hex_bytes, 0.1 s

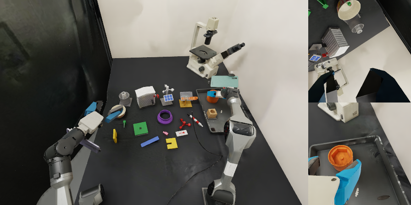R 447 765 735, 15 71 69, 98 0 -21, 97. L -265 575 445, 14 44 88, -81 -46 36, 103. Camera 858, -1 75 66, 100 1 0

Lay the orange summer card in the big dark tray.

8008008008008008005AF800800800800800800508
